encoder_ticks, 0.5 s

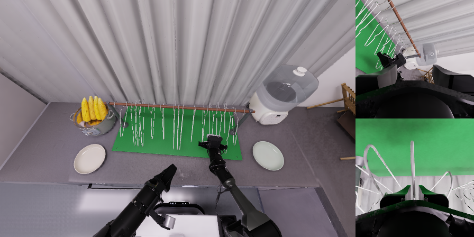R joints 21 93 -65 -61 26 75, 455 -219 141, 83 -12 -55, 14 99 0, 13. L joints -69 74 -100 37 57 72, 218 21 428, 77 -59 -25, 3 -36 93, 60. Camera 150 -9 865, 53 0 -85, 0 -100 0
2287,3106,1312,1357,2348,2899,13,1259,2893,911,2471,2691,2867,60

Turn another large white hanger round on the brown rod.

2298,3083,1297,1414,2381,2839,13,1259,2893,911,2471,2691,2867,60
